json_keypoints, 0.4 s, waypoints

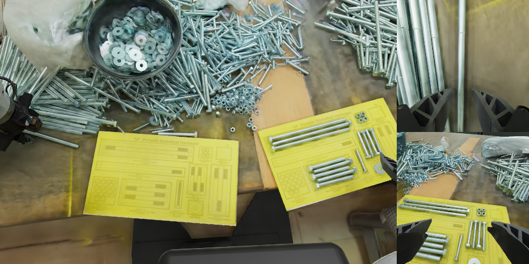R 253 -415 155, 77 29 -57, 35 -94 -1, 79. L 377 460 26, 0 0 -100, -95 32 0, 25. Camera 93 33 804, 33 -1 -94, -4 -100 0
{"right": {"points": [161.4, -450.0, 223.5, 236.0, -368.8, 155.1, 270.7, -461.3, 154.5]}, "left": {"points": [377.7, 460.1, 145.9, 356.0, 467.6, 26.0, 398.5, 453.4, 25.8]}}

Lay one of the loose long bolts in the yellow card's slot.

{"left": {"points": [378.4, 459.4, 137.4, 368.4, 462.9, 17.4, 387.4, 456.6, 17.3]}}
